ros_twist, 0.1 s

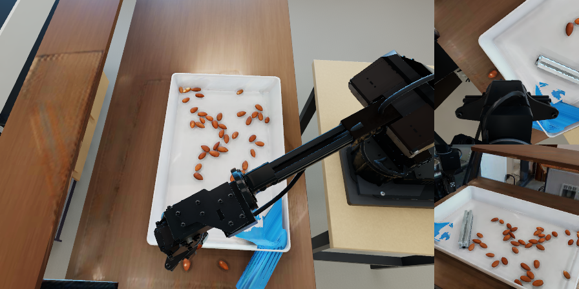R 360 187 77, 1 2 -100, -57 -82 -2, 15. Camera 320 241 541, 2 -44 -90, -100 -4 0

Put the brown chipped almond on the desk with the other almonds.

twist: {linear: {x: -0.029, y: 0.130, z: -0.028}, angular: {x: 0.01, y: 0.01, z: -0.32}}
gripper: {position: 0.000}
